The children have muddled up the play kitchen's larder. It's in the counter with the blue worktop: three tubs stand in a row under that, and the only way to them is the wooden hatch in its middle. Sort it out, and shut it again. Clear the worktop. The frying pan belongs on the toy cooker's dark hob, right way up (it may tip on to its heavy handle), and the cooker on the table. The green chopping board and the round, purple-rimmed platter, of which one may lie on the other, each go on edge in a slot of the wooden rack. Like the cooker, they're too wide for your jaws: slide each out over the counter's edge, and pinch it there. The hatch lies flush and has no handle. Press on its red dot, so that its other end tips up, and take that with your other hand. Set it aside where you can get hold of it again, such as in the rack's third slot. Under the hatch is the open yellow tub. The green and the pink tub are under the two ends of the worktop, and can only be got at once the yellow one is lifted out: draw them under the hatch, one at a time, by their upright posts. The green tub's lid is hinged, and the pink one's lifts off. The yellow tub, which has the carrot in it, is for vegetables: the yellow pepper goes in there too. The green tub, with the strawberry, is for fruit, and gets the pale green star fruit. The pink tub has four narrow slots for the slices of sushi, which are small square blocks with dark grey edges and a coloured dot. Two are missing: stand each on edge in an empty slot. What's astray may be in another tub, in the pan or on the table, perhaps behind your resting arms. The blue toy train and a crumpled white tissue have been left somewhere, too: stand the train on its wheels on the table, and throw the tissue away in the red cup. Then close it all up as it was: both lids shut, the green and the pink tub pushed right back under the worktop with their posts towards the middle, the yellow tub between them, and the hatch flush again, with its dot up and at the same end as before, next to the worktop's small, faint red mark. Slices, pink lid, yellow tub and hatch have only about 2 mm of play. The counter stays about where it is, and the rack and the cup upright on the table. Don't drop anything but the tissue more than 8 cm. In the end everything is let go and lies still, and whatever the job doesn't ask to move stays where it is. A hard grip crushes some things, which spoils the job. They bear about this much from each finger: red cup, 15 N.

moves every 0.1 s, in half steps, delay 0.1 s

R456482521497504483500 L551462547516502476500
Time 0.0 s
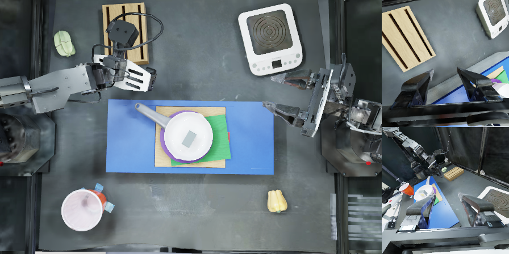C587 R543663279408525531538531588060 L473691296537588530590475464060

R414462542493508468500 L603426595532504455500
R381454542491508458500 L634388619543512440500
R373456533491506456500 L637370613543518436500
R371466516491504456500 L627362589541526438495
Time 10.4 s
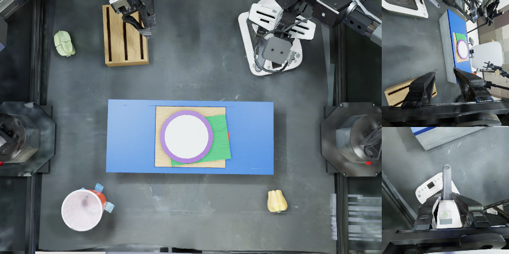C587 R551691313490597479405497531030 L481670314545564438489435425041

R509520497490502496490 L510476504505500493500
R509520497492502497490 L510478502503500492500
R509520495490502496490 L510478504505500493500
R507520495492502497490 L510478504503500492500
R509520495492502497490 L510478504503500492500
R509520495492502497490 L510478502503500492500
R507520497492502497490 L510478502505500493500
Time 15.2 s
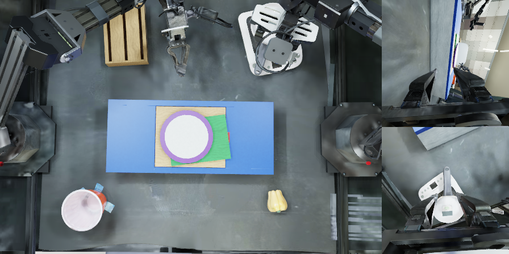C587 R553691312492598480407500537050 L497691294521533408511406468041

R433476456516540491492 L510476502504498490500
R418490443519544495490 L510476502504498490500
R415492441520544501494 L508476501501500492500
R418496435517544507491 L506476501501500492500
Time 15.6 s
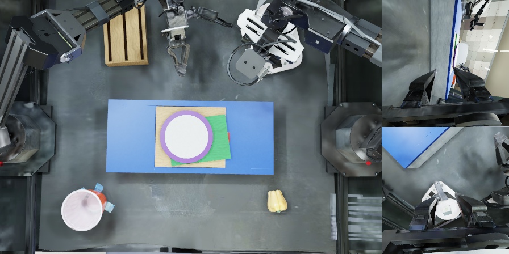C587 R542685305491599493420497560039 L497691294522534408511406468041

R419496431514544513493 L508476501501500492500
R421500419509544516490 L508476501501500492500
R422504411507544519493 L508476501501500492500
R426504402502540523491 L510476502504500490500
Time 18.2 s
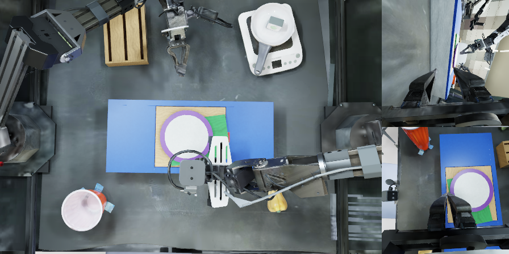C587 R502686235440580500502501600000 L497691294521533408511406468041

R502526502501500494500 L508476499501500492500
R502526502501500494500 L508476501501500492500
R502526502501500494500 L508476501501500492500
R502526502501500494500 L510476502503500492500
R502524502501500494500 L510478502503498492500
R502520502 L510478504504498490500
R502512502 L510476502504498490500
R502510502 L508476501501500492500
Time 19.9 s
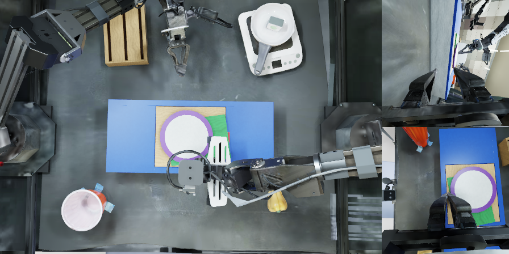C587 R503689235442581500502501600000 L497691294521533408512406468041

L508476501503500492500
R500504502 L508476501502500490500
L508476501504498490500
L510476502503500492500
L508476501501500492500
L508476501501500492500
L510476502504500490500
L510476502504500490500
L508476501504498490500
R501500504 L514464502504498487500
R499500508 L518452501505498483500
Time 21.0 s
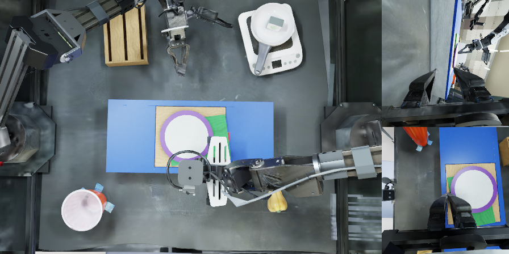C587 R503689235442582500501501600000 L497691294522533408512406468041

R501500520 L518450501505500483500
R500500533 L514454502505500485500
R501500543 L514456502507500485500
R502498549 L512458502506500487500
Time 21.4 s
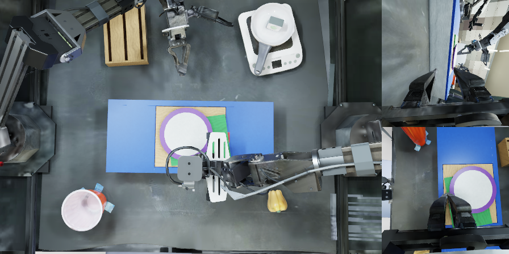C587 R502690238443582500500500600000 L497690294523533408510406469041

R503498553 L511458504506500487500
R505500552 L511458504507500485500
R504496537 L511458504506500487500
R505498529 L512458502506500487500
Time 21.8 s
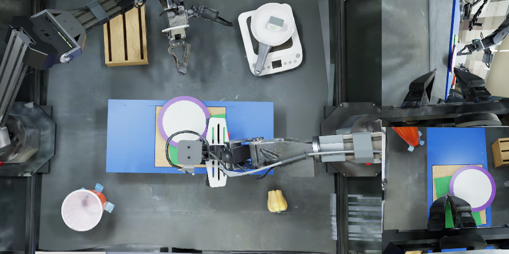C587 R502690246442582500501500600000 L497690294523533408510406469041

R506498525 L511458504506500487500
R503498527 L510460504506500487500
R504500525 L511458504506500487500
R504498523 L512460502506500487500
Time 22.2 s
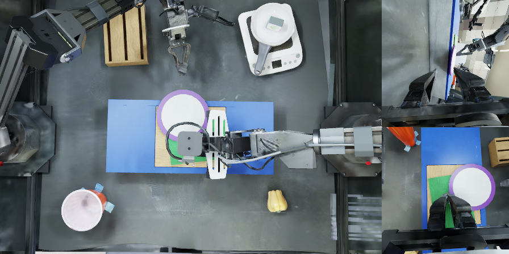C587 R502690250442582500501500600000 L498690294523533408510406469041

R504498523 L510460504504500487500
R504498523 L510460502504500487500
R504498523 L510462504506500489500
R504498515 L510460504506500487500
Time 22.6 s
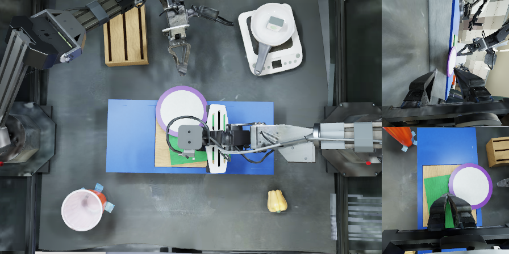C587 R502690253442582500501500600000 L498690294523533408510406469041

R503498509 L510462502506500489500
R503498505 L510462502506500489500
R504498503 L510462504506500489500
R504498503 L510460502506500487500
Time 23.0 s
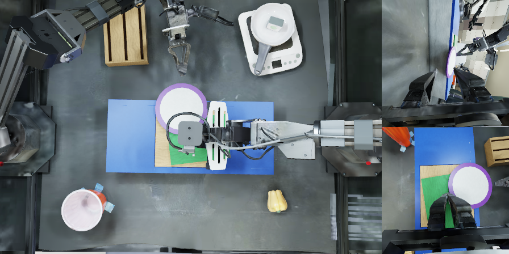C587 R503690254442582501501500600000 L498690294523533408509406469041

L510462504506500489500
R504498503 L510462502506500489500
R504498503 L510460502504500487500
R504498503 L510460502504500487500
L510462504506500489500
R504498503 L510462504506500489500
R504498503 L510462502506500489500
L510460502504500487500
L510462502506500489500
L510460502504500489500
L510462504506500489500
L510460502504500487500
L510462502504500489500
L512460502506500489500
L510462502506500489500
L510462502506500487500
L510462504506498487500
L510462504506498489500
L510460502504500489500
L510460502504500489500
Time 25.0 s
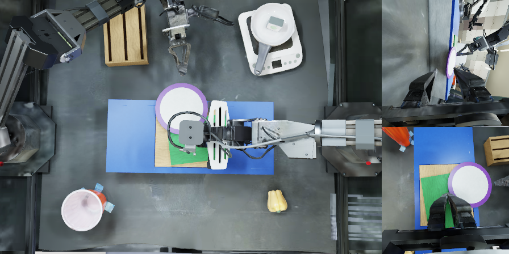C587 R503690254442582501502500600000 L498690294523533408509406468041

L508460501506500489500
L510462502506500489500
L510462502504498489500
R500484478 L503468480506498489500
R501466458 L495474457506500489500
R507464424 L504472440506500489500
R509472400502494502500 L516470432504502490500
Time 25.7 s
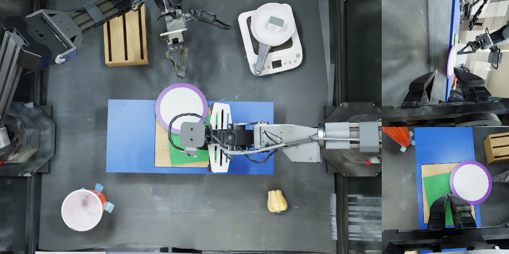C587 R504688251444583501504501600000 L496691291524533409509406468041

R510490408502492502500 L519468450504502490500
R509504426504492503500 L513466474504502489500
R505522460 L509464493504500489460
R503538482 L508462501504498489460
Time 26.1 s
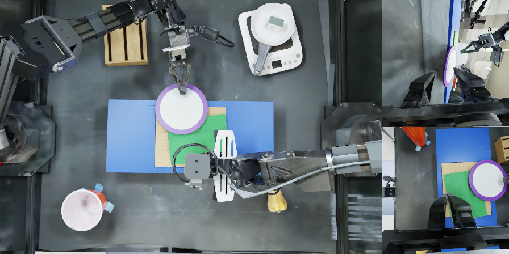C587 R506686237443582500502501600000 L498691283522533408509406468033

R501532492 L508464501504498489475
R501522494 L508468501504498489490
R501514494 L506478501503500492492
R501512494 L506478503505498493493
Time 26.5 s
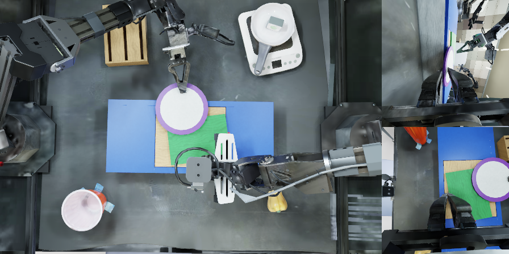C587 R506689236442581500501500600000 L498689283523532408507405468009

R501512494 L506478503505500493493
R501512494 L506478501503500492493
R499510494 L506478503505498493493
R499512494 L506478503505500493493
R501512494 L506478503505498493493
R499510494 L506480503505500493493
R501510494 L506450503505500493493
R501510494 L506420503505500493493
R499508494 L507398505506500491493
R501510494 L509388506506500487495
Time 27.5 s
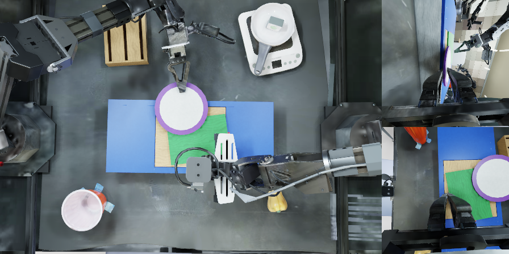C587 R506689236442581500501500600000 L498685283523532408510405469005

R499510494 L506380521506500487500
R499508494 L504368533504498487500
R501510494 L489390553518480503500
R501510494 L477416565529462517497
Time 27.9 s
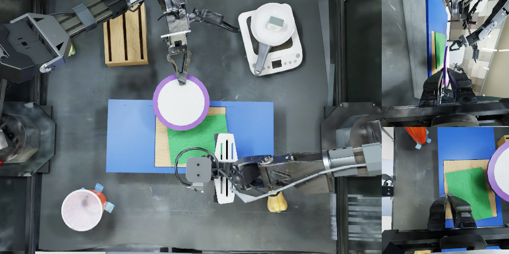C587 R506689236442581500501500600000 L498672285522534409512406468005

R501510494 L465438575540450529497
R501510494 L458456578543446536497
R501510494 L454464575544444538497
R499508496 L453464575544444538497
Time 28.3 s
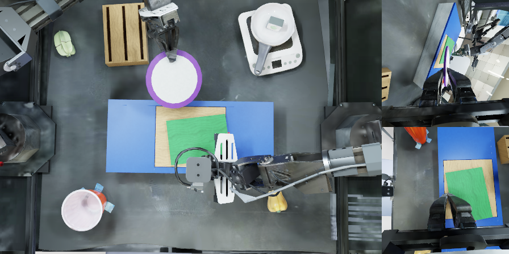C587 R506689237442582500501500600000 L491666298534559427545421458005

R501506496 L453468575544444540497
R501504496 L450468577544446540497
R499500496 L450468579543446542497
R499500496 L450466579544446540497
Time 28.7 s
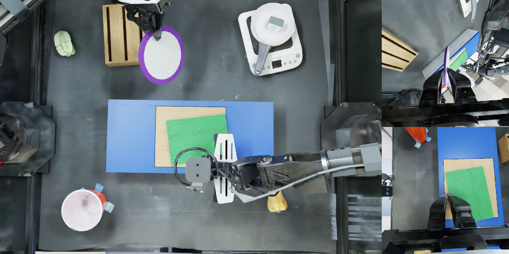C587 R506690236442582500501500600000 L482666310532583455579451464005

L452462581546448540497
R499502496 L456458580548448541497
R501502496 L461464570546450540497
R499498496 L467472561544454540497
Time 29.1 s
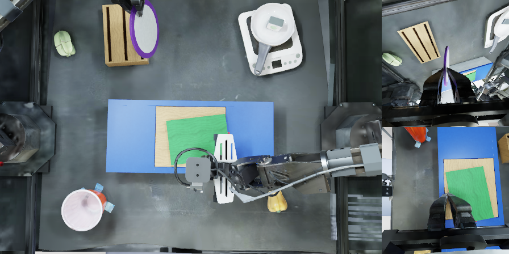C587 R506690236443582500501500600000 L472665324513598484598485488005

R501500496 L480506543530474524497
R499498496 L491540527517490509497
L498532514508498499497
L501512506
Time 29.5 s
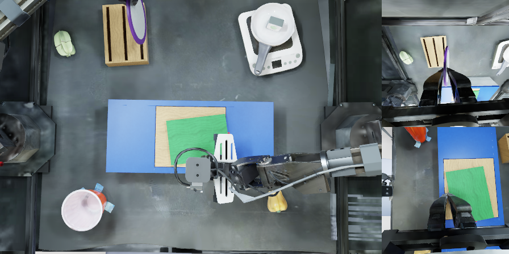C587 R506690236443582500501500600000 L469669330499600499600501503005

L501494506
L501490504
R499498496 L501488504
L504490503
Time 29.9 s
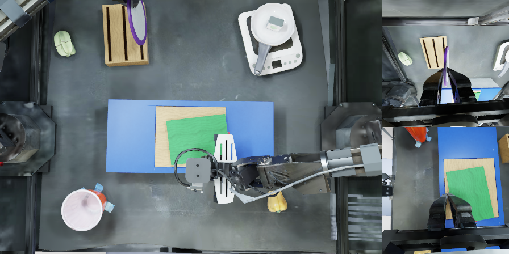C587 R506690236443582500501500600000 L469671330499600499600501503005

L501490504
L501490504
L501490504
L501488504
L503486505
L504488503
L501488504
L501490504
L504490503
L503488505
L501490504
L501488504
L503488505
L501488504
L504486503
L503488505
L503488505
L501488504
L501488504
L501496504504500501497
L501502506503500505497
L501500504503500505497
L503496505505500505497
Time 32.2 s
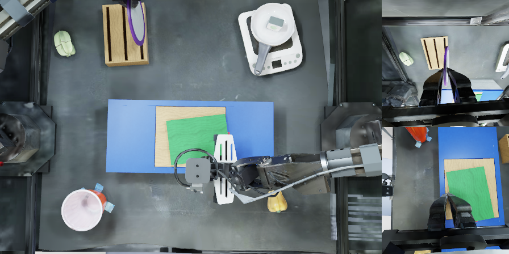C587 R506690236443582500501500600000 L468673331496600499600504503004

L507496505505500507497
L509492506505500505497
L510492504505502505497
L509492506505502505497
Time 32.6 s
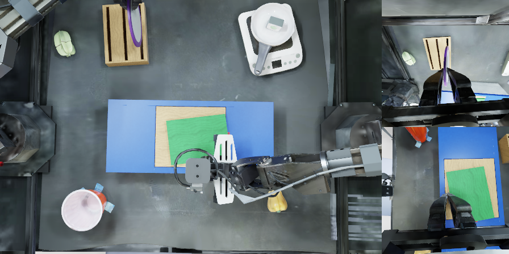C587 R506690236443582500501500600000 L467675331490599498599510503004

L509492506
L509492506506500503497
L509492506505500505497
L509490506506502503497
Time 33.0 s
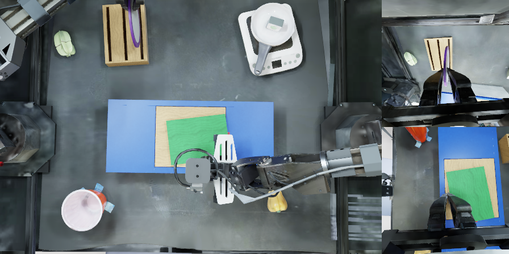C587 R506690236443582500501500600000 L467677331485599498599515503004

L511486504
L511482504507502497497
L511482504507502495497
L511484504507500495497
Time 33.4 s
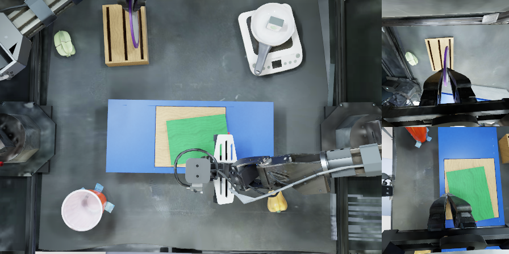C587 R506690236443582500501500600000 L467679331482598498598518503004

L511486504505500495497
L510490504505502495497
L510490504505502495497
L510492502505500497497
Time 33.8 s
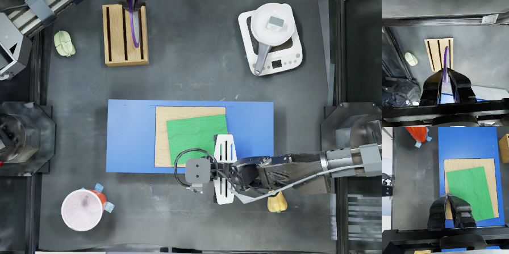C587 R506690236443582500501500600000 L467679332482598498598518503004

L506492499
L506494499
L506498501
L500500500500500500497
L500500500
L498498502
L500496500
L502496500
L502494500
L502492502
L504490503
L504488503
L504488503
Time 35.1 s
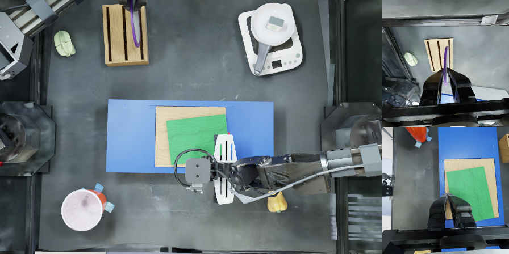C587 R506690236443582500501500600000 L467679332482598498598518503004

L504488503
L506488503
L506488503
L506488499505494495497
L509488493505486493497
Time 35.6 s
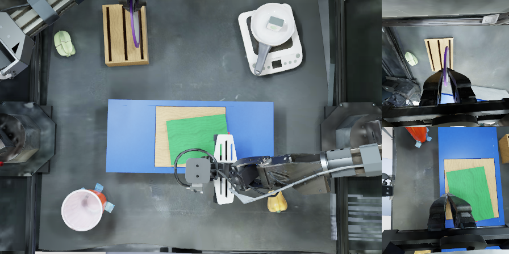C587 R506690236443582500501500600000 L467679332481598497598519504004

L507488493505488495497
L507488495503496494497
L507490497503500494497
L507494495503500494497
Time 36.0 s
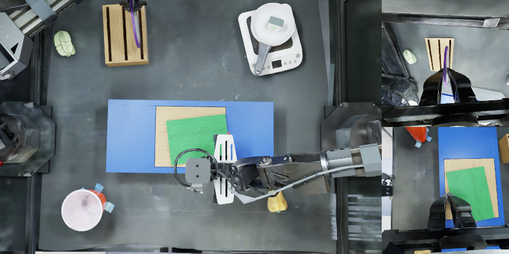C587 R506690236443582500501500600000 L467679332482598498598518509004

L507494495
L507498497
L500500500500500500497
hold
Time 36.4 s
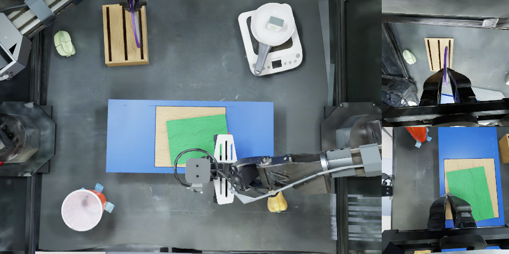C587 R506690236443582500501500600000 L467679332483599498598517509004

hold
L502496500
L502494500
L502494500
L502496500
L504494499
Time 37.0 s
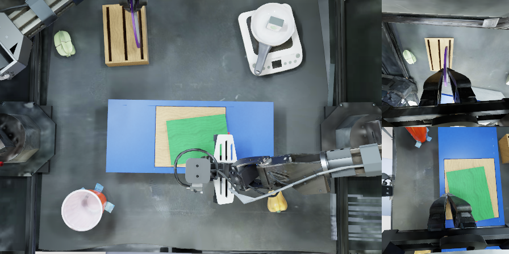C587 R506690236443582500501500600000 L467679332483598498598518509004

L505492497
L507488495501500496497
L509484493
L511480494
L509480495505498495497
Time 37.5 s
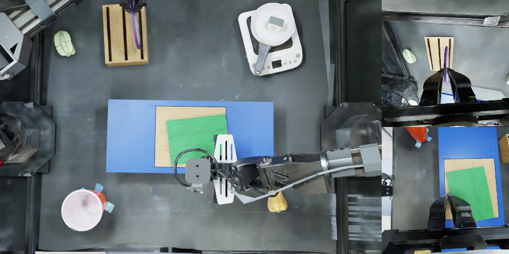C587 R506690236443582500501500600000 L467679331482598496598518509004

L511482498505500495497
L510486500505500495497
L508486499505500495497
L506488499505500495497
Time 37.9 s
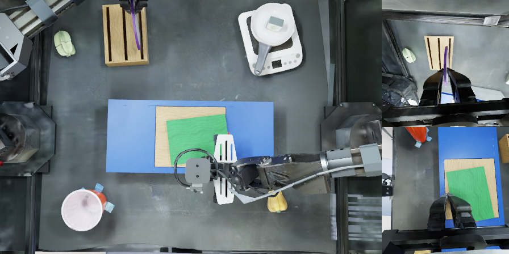C587 R506690236443582500501500600000 L468679331483598497598518510004

L507492497
L507492497
L507494497
L507496497
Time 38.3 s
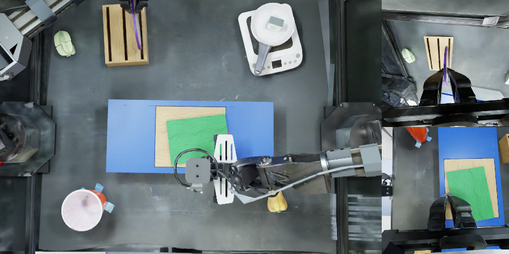C587 R506690236443582500501500600000 L468679331483599497598517510004

L505500497
L505502497
L500500500500500500497
hold
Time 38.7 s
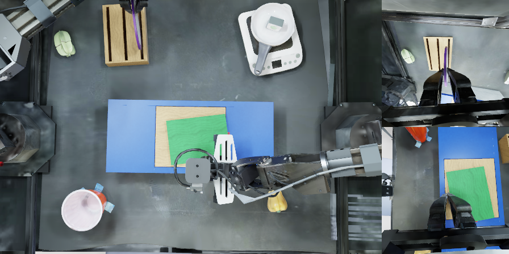C587 R506690236443582500501500600000 L468679331484599498598516510004

L500498500
L502496502
L502496502
L502496500
hold
